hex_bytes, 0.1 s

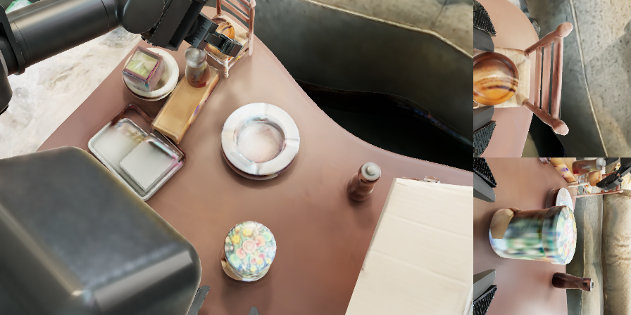R -7 1080 127, 38 34 86, 92 0 -40, 82. L -38 1025 628, 31 87 39, 78 0 -63, 67. Camera 1135, 0 94 34, 100 0 0

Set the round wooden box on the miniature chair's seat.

8008008008008008000008057FF7FC800800800639
